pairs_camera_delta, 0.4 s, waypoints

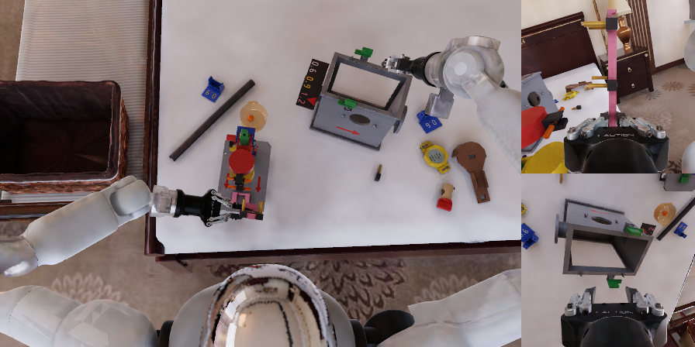R 316 -255 1076, -20 -26 95, -96 -15 -24, 51. L -27 100 1142, 95 15 29, -14 99 -5, 12. Camera 1278, 1 -31 -95

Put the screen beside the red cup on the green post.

R: position x=+52 y=+8 z=+30 rotation rx=+1.2 ry=+1.9 rz=-2.8 | L: position x=-21 y=+2 z=+34 rotation rx=-10.1 ry=+0.9 rz=-1.1 grip=-12
